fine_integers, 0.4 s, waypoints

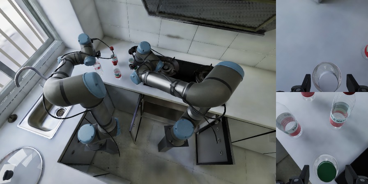R 515 -21 228, 33 18 -93, 48 -88 0, 60. L 630 336 221, 36 11 -93, 29 -96 0, 60. Camera -192 -27 1075, 49 0 -87, -4 -100 -2
51494,-2141,22836,-28973,-7471,-5665,6013,62970,33563,22076,-29971,-4391,-5817,6024

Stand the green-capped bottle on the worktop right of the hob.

51547,-2096,22028,-28982,-7469,-5570,1665,62971,33563,22066,-29973,-4393,-5807,6003
